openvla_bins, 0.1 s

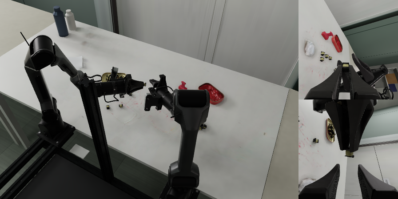R 12 -62 1122, -48 -50 72, 9 -85 -52, 34. L -39 -63 1113, 93 -11 36, 27 -47 -84, 12. Camera 925, 0 -69 -72

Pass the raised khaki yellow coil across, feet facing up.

128 128 128 128 128 128 86 131 128 129 100 132 118 15
